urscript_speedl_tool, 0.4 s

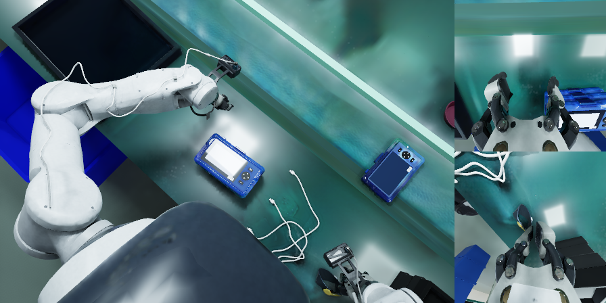R 341 918 -146, -7 98 17, 89 -2 46, 4. L -23 920 407, 25 93 27, 74 0 -67, 77. Camera 1020, 0 97 24, 100 0 0

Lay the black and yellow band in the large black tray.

speedl(in_tool([-0.063, -0.035, 0.035, -0.08, 0.02, -0.35]), a=5) # right
rq_move(119) # right
speedl(in_tool([0.000, 0.000, 0.000, 0.00, 0.00, 0.00]), a=5) # left
rq_move(89) # left
